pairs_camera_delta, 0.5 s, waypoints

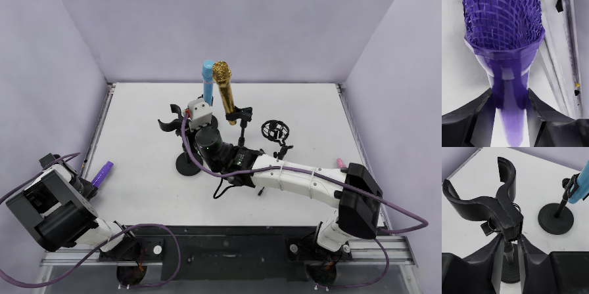R -94 -53 718, -51 -61 61, 86 -42 30, 18. L -486 167 873, -23 51 83, -90 -43 2, 34. Camera 858, 0 -52 -86

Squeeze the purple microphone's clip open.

R: position x=+14 y=+50 z=+80 rotation rx=-1.8 ry=+4.1 rz=-1.3 grip=-18 | L: position x=+13 y=+13 z=-1 rotation rx=-2.7 ry=+2.6 rz=-0.9 grip=-34
